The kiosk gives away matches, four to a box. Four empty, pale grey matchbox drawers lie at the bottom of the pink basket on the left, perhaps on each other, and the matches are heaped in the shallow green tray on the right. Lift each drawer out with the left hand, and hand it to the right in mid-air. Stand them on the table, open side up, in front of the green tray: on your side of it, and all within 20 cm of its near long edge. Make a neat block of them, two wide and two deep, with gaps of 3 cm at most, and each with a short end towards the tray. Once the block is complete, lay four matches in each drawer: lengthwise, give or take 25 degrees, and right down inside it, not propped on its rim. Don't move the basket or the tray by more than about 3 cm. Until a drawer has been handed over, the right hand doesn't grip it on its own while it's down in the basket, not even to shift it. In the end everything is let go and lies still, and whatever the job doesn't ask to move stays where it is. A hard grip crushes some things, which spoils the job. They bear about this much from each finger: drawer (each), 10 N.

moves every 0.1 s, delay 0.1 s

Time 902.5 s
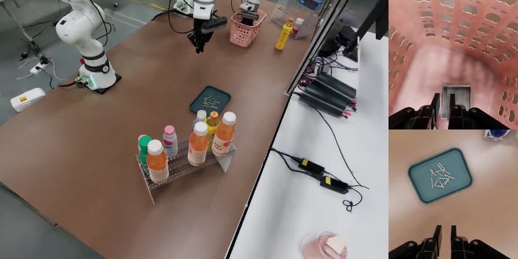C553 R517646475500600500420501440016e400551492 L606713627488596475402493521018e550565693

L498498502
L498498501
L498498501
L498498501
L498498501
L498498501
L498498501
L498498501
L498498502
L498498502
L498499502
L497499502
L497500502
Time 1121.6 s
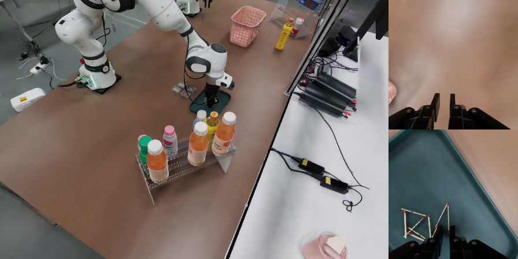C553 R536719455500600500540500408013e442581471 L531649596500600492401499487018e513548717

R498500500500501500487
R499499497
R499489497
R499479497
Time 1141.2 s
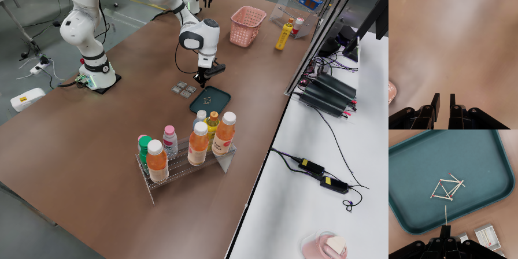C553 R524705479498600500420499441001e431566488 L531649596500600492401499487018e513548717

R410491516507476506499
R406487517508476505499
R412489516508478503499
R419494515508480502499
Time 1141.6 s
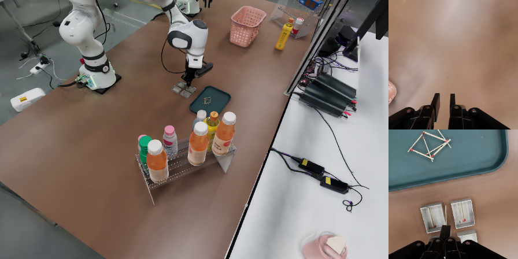C553 R503707484489599503436496424001e423561489 L531649596500600492401499487018e513548717

R441504511506486500499
R461512507505492499499
R478514504504496498499
R487513502504498498499
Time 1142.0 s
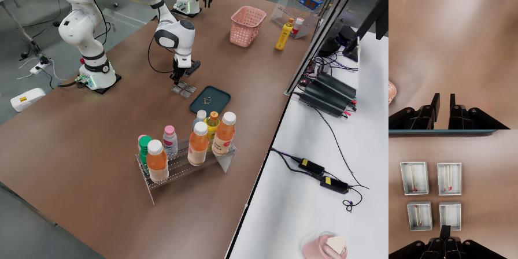C553 R487709487486599505447497416001e416557490 L531649596500600492401499487018e513548717

R492511501504498498499
R494511501504499499499
R495509502504499499499
R495508502503499499499
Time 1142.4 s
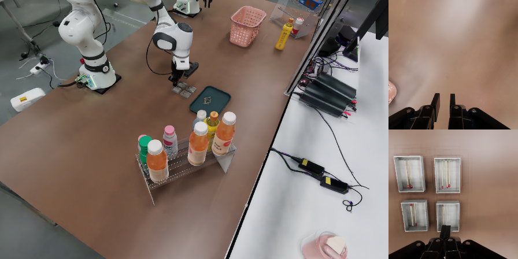C553 R486712487486599505447497415001e417558489 L531649596500600492401499487018e513548717

R496505502503499499499
R497503502503499499499
R497501502503499498499
R497501502503499498499
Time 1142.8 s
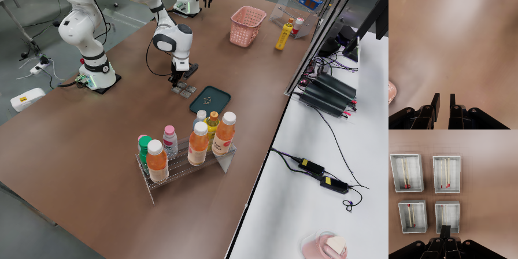C553 R485714487486599506447497415001e419558489 L531649596500600492401499487018e513548717

R497501502503499499499
R496501502503499499499
R496501501503499499499
R496501500
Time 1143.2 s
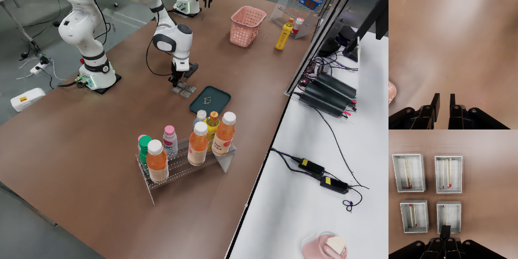C553 R486714487487599507448499415001e419558489 L531649596500600492401499487018e513548717

R496500500
R498499500
R499498501
R500498501
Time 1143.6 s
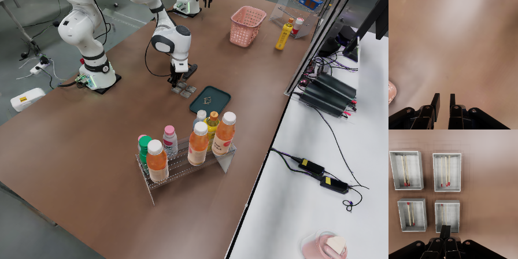C553 R485714487487599508448500414001e418558488 L531649596500600492401499487018e513548717

R500498500
R500498500
R500498500
R500498500
R500498500
R500498500
R500498500
R500498500
R500498500
R500498500
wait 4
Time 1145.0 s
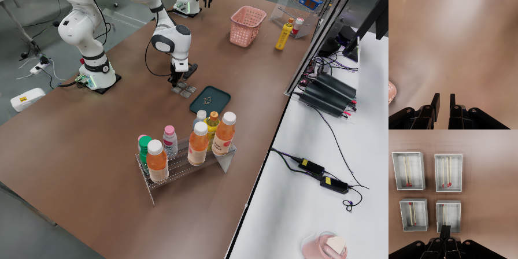C553 R485714487488599508448501414001e418558488 L531649596500600492401499487018e513548717

hold
R498500500500500500514
R498500500500500500512
R499500500500500500512
hold
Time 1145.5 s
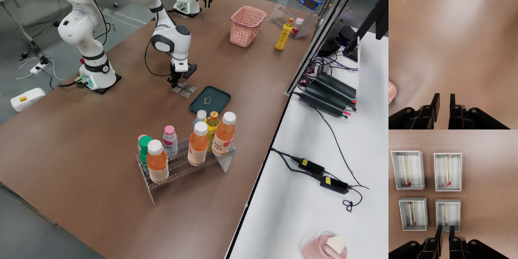C553 R485714487487599508448501414013e418558489 L531649596500600492401499487018e513548717

hold
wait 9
R504484498
R507467496500498500500
R525467484499492498500
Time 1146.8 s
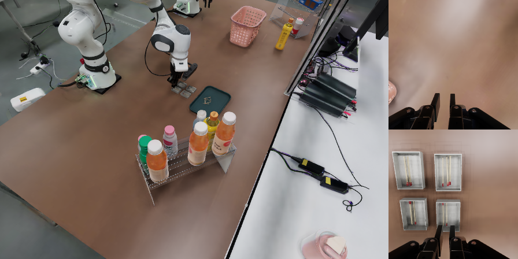C553 R485713487488599508448501414013e417558489 L531649596500600492401499487018e513548717

R543472472499487496500
R558485461498483495500
R564498454498482496500
R568509450497481497500
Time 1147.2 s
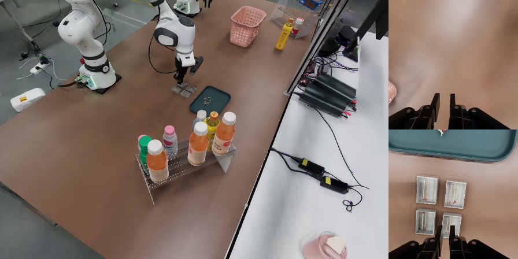C553 R496702482494600507460504408013e414556488 L531649596500600492401499487018e513548717

R571517450496480498500
R570522452496480499500
R568524455496481499500
R554530464497485500500
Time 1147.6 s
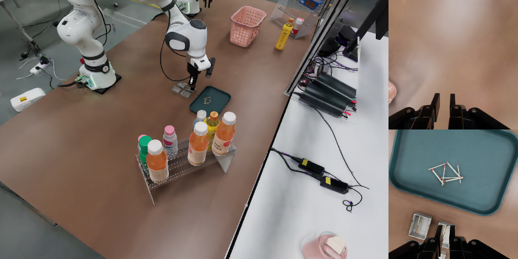C553 R514701469500600503479503402013e422561484 L531649596500600492401499487018e513548717

R541536471497490501500
R525539480497494502500
R516539486498496502500
R511534490498498502500
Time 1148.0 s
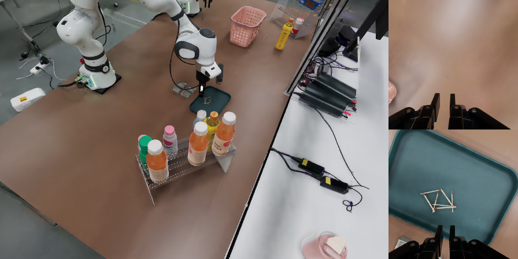C553 R524707462501600502489502401013e431568480 L531649596500600492401499487018e513548717

R509528490
R509523490
R509520490
R508520490
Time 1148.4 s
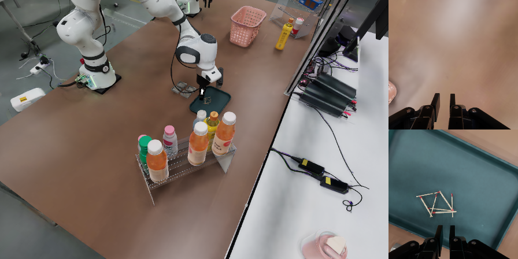C553 R524712462500600502490502401013e434570479 L531649596500600492401499487018e513548717

R508520490
R508521490
R508521490
R508520491
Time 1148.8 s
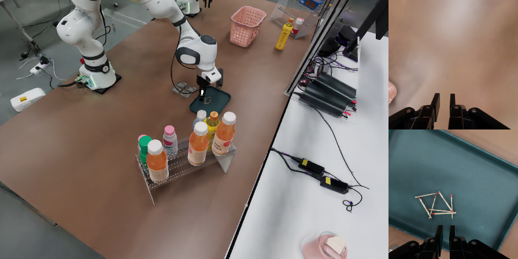C553 R524713462500600502490502401013e435571479 L531649596500600492401499487018e513548717

R508519491
R507519491
R507518491
R507518491
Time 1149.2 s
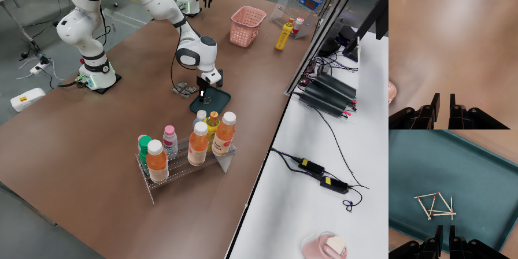C553 R524714462500600502490502401013e435572478 L531649596500600492401499487018e513548717

R507518491
R507518491
R507518491
R507518491
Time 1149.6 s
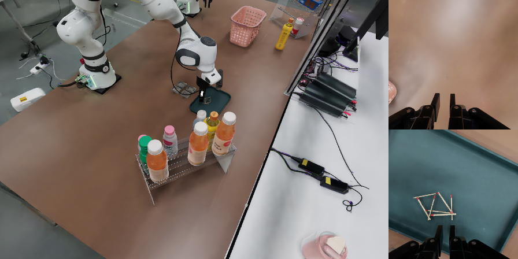C553 R524715462500600502490502401013e436572478 L531649596500600492401499487018e513548717

R506516493
R505513495
R503507498
R501502499
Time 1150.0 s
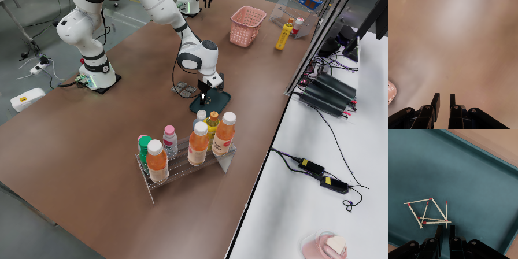C553 R526719460500600500492500400013e438575477 L531649596500600492401499487018e513548717

R498502500
R497502501
R497502501
R497502501
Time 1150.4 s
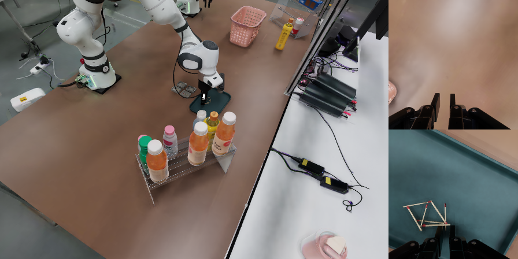C553 R527719460500600500491500400013e439575477 L531649596500600492401499487018e513548717

R497502501500500500487
R497502501500500500487
R497502501500500500487
R497502500
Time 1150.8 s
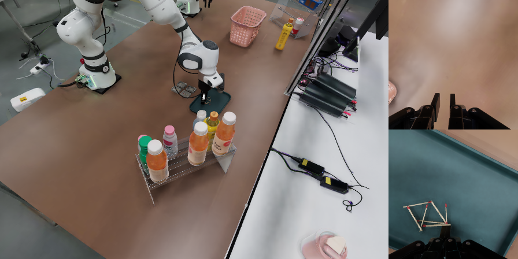C553 R527719460500600500490500400001e439575477 L531649596500600492401499487018e513548717

R497502500
R497502500
R497502500
R497502500
R497502500
R497502500
R497500500
R497499500
R497491500
R497484500
R497468500
R497453501
R491447508500512500499
R483446514501523501499
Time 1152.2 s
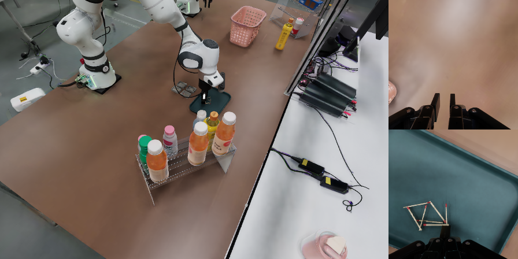C553 R527715459500600500489500401001e437574477 L531649596500600492401499487018e513548717

R477458520501530501499
R472470524501532501499
R472480524501527500499
R474484521502523500499
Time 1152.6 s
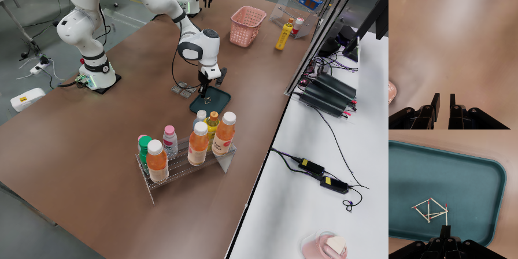C553 R525707461500600499461499408000e433569480 L531649596500600492401499487018e513548717

R481485515502515500499
R487484510502509499499
R490484508502504498499
R492484508502502498499
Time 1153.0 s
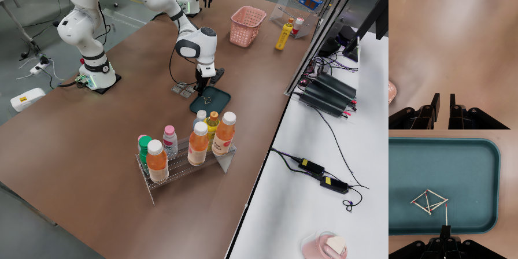C553 R522707464498600498448498414000e431567482 L531649596500600492401499487018e513548717

R492483508502502498499
R492483509
R493484507
R495486505
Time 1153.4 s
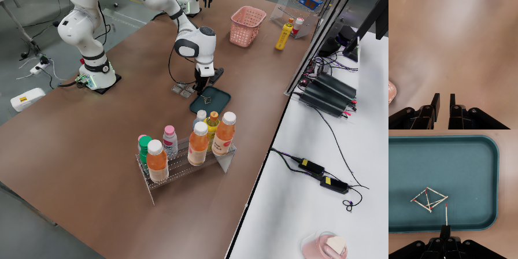C553 R520706465499600500446499416000e430566483 L531649596500600492401499487018e513548717

R498491502
R500496500
R501501499
R502504498
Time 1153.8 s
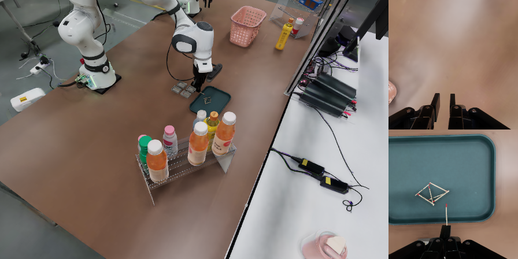C553 R519702466500600500446500416000e427564484 L531649596500600492401499487018e513548717

R503504499
R503504499
R504503500
R504503500
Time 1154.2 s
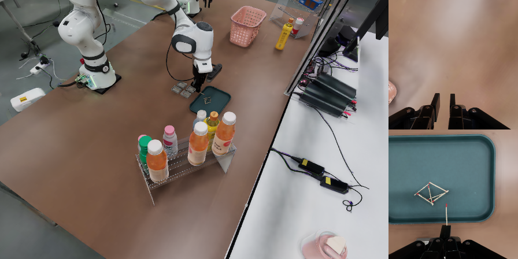C553 R519702466500600500447500415001e426563484 L531649596500600492401499487018e513548717

R504503500
R504503500
R504503500
R504502500
R504501500
R503500500
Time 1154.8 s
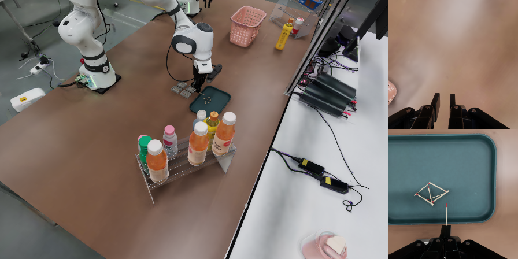C553 R519703466500600500447500415001e427564484 L531649596500600492401499487018e513548717

hold
hold
hold
hold
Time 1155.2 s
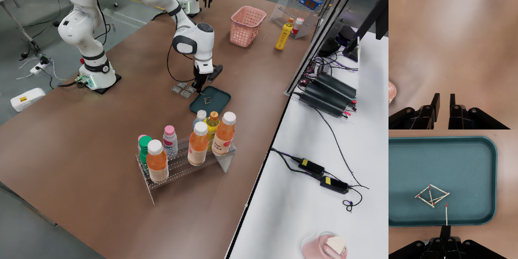C553 R520703466501600500447500415001e428564484 L531649596500600492401499487018e513548717

hold
R489500514501500502499
R480501528502500503499
R467502545502500505499
R457502556502500506499
R454503554502501506499
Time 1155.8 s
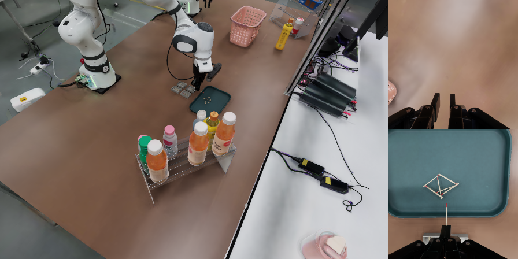C553 R517705474498600503448501414001e428564485 L531649596500600492401499487018e513548717

R455503547501502505499
R465507528500503503499
R475511512499503501499
R484511502499504499499
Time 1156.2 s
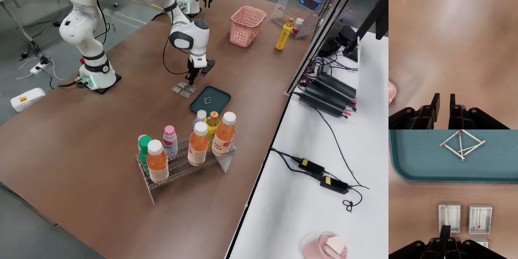C553 R509710489492600505450501413001e427563489 L531649596500600492401499487018e513548717

R489510498499504499499
R492509498499504499499
R494509498499503499499
R495508498499503499499
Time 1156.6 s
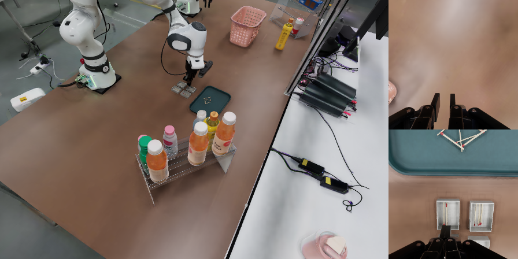C553 R507712489492600505449501414001e427564489 L531649596500600492401499487018e513548717

R495507497499503499499
R495505497499503499499
R495503497498503499499
R495501497498503499499
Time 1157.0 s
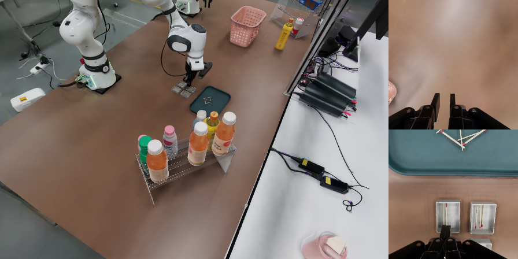C553 R507714489492600506449501414001e428564489 L531649596500600492401499487018e513548717

R495501497498503499499
R495501497498503499499
R495500498
R495500499
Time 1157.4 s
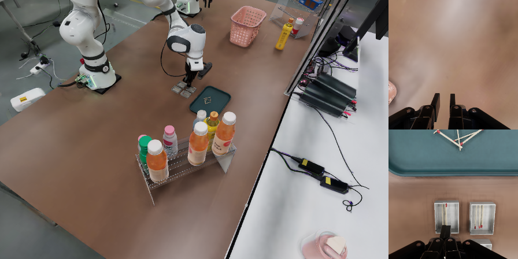C553 R506715489493600505448501415001e428564489 L531649596500600492401499487018e513548717

R497498499
R498497499
R499496498
R499496498
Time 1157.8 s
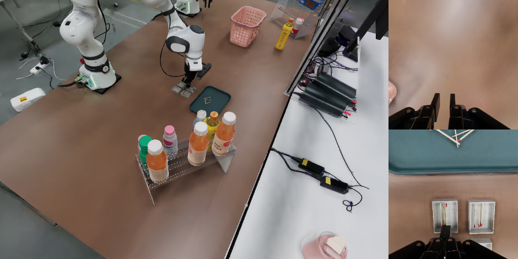C553 R506715489493600505447500415001e429564489 L531649596500600492401499487018e513548717

R499496498
R499496499
R499497500
R498498500
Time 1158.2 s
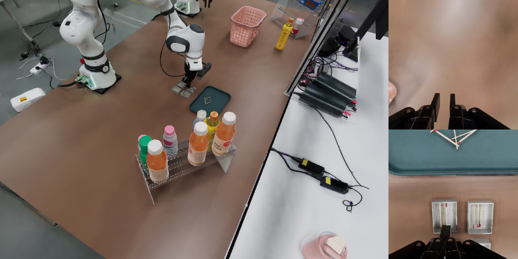C553 R506715489493600504447500415001e428564489 L531649596500600492401499487018e513548717

hold
hold
hold
hold
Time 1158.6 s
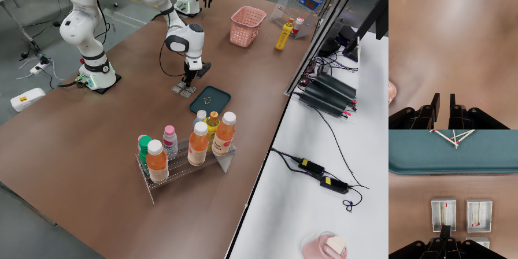C553 R505714489493600504447500415001e428564489 L531649596500600492401499487018e513548717

hold
R500500500501500501514
R500500500501500501509
R500500500501500501509
hold
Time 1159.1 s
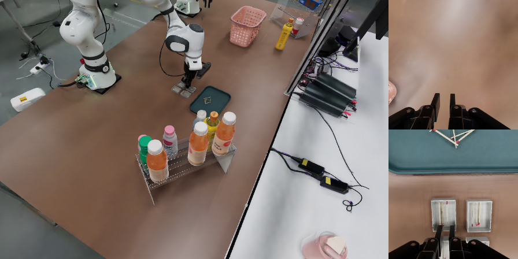C553 R505714489493600504447500415011e428564489 L531649596500600492401499487018e513548717

hold
hold
R502500500
R503500501
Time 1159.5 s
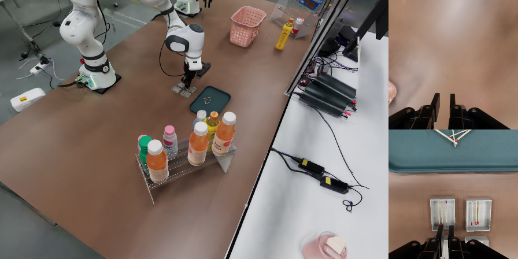C553 R505714489493600504447499415010e428564489 L531649596500600492401499487018e513548717

R503500501
R503500502
R502500502
R501501502
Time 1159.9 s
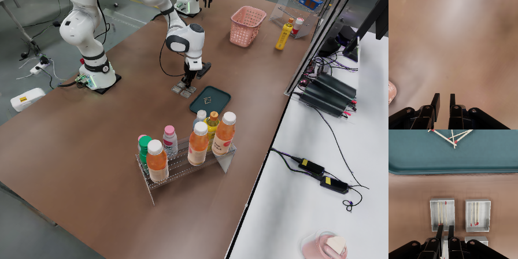C553 R505714488493600504447500415010e428564489 L531649596500600492401499487018e513548717

R501502501
R500502501
hold
R502484499500503500500
R504466497499506500500
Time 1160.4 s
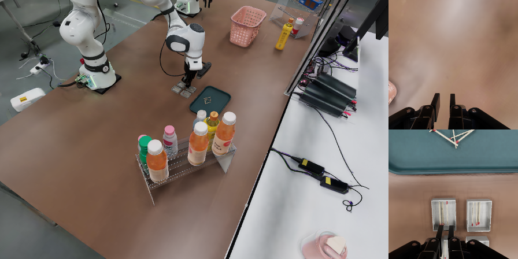C553 R505714489493600505447500415010e427563489 L531649596500600492401499487018e513548717

R512466490498521500500
R517470484496536499500
R521483479495546499500
R522494477495550500500
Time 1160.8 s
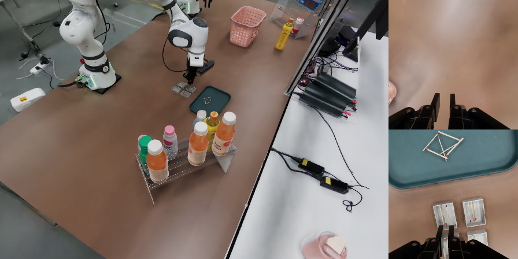C553 R509706486494600505430499429010e425562489 L531649596500600492401499487018e513548717

R524501478495551501500
R527505479495552501500
R529509479495552501500
R531511479495552501500
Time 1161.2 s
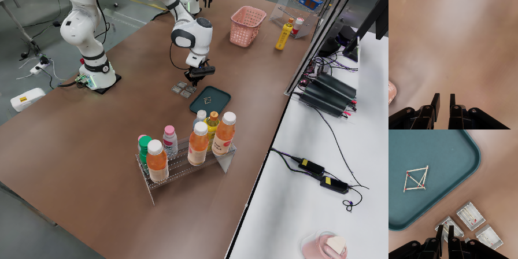C553 R515703478496600504404497473010e426563489 L531649596500600492401499487018e513548717

R531511478495552500500
R532511478495552500500
R532510477496552500500
R531509477496552500500
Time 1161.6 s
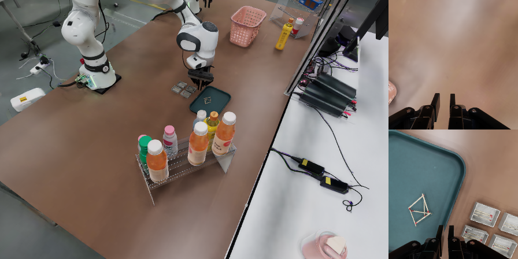C553 R522704472498600503403497526010e431566490 L531649596500600492401499487018e513548717

R531509476496552500500
R531509476496551501500
R528514479496545501500
R526519481496539501500
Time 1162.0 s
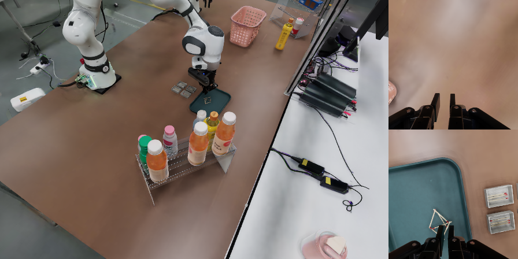C553 R530704465500600503429497571010e436570490 L531649596500600492401499487018e513548717

R519526486496527500500
R513530490496516501500
R509529493496509500500
R509525494496505500500
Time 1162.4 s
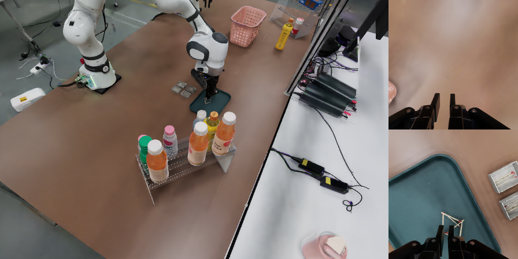C553 R533710463499600503449497586010e441575490 L531649596500600492401499487018e513548717

R508520494496504499500
R508515495496504499500
R508513496496503499500
R508512496496503499500
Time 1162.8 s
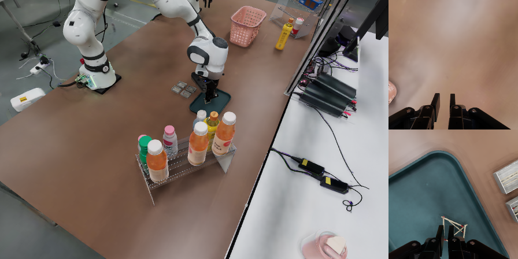C553 R533714462498600503450497587010e443578491 L531649596500600492401499487018e513548717

R508512496496503498500
R507512496496503498500
R507512496496503498500
R506511497497503499500
